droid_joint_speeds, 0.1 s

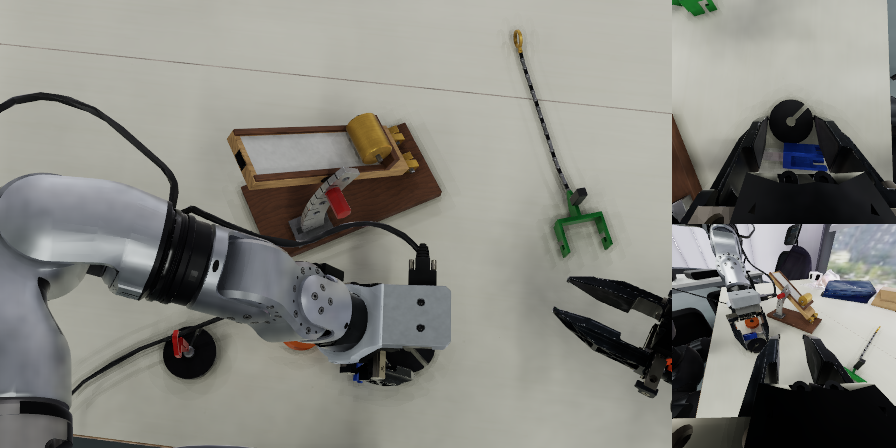R joints -22 -87 64 14 87 -48 66, 229 -194 112, 39 91 -17, 92 -39 0, 24. L joints -88 32 -100 -14 -80 28 7, 198 -71 13, 5 -57 -82, -100 -6 -2, 49. Camera 59 -22 681, 35 4 -94, 12 -99 0

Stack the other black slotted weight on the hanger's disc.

[0.00, 0.00, 0.00, 0.00, 0.00, 0.00, 0.00, 0.68, -0.33, 0.10, 0.21, -0.17, -0.37, 0.19, 0.02, 0.52]
